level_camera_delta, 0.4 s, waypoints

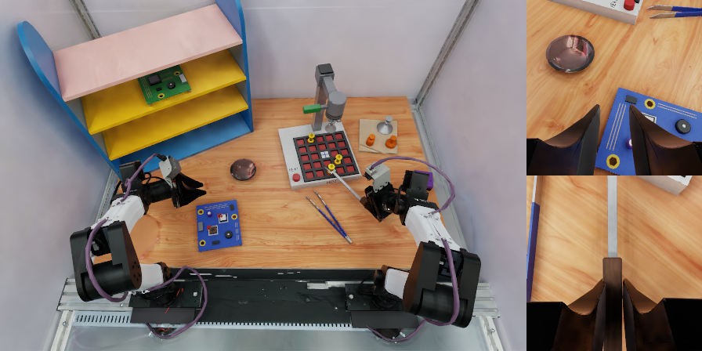R 293 905 441, -41 69 60, 82 0 57, 16. L -222 828 467, 89 21 40, 43 -12 -89, 28. Camera 966, -3 85 52, 100 4 0

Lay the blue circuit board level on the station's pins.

R500500500500500500484 L503515485505517503501
